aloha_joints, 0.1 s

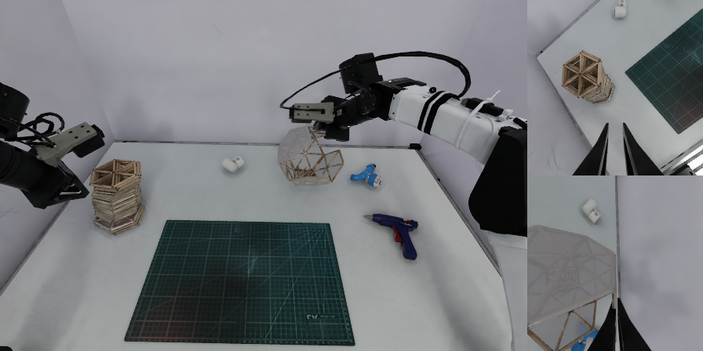R joints 24 129 123 -36 -7 -71, 555 -131 206, 62 41 -67, 74 -2 68, 2. L joints -2 69 65 -56 11 35, 292 357 213, 48 -20 -85, -61 -78 -16, 18. Camera -86 4 589, 76 0 -65, 2 -100 2
[-0.043, 1.200, 1.140, -0.984, 0.190, 0.613, 0.20, 0.419, 2.259, 2.153, -0.626, -0.125, -1.242, 0.03]

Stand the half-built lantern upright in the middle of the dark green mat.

[-0.043, 1.200, 1.140, -0.984, 0.190, 0.613, 0.21, 0.473, 2.165, 2.014, -0.583, -0.121, -1.242, 0.00]
